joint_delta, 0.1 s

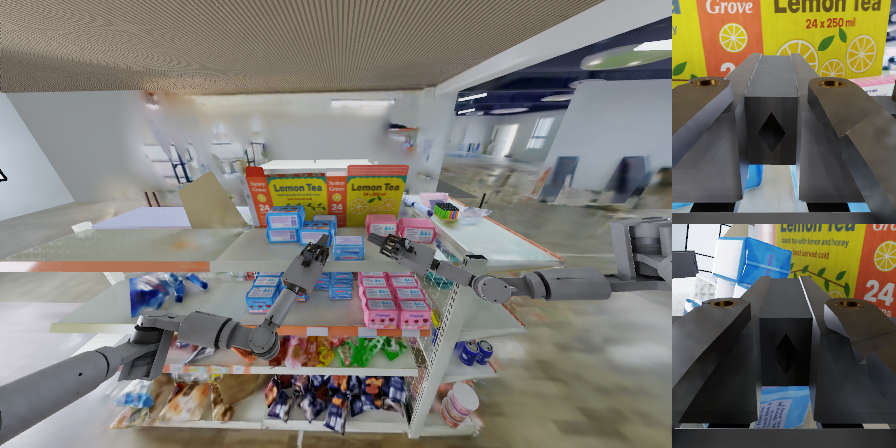R joints -27 36 6 -110 -73 32 134, 691 -122 448, 54 83 15, 80 -56 21, 0. L joints 37 75 -7 -96 55 76 -96, 682 51 447, 88 -39 26, -37 -92 -12, 0. Torso joints 151. Base. Camera 96 -1 792, 90 2 -43, 1 -100 -1

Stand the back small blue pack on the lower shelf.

R495500500504492503505500 L502497504508510499485500
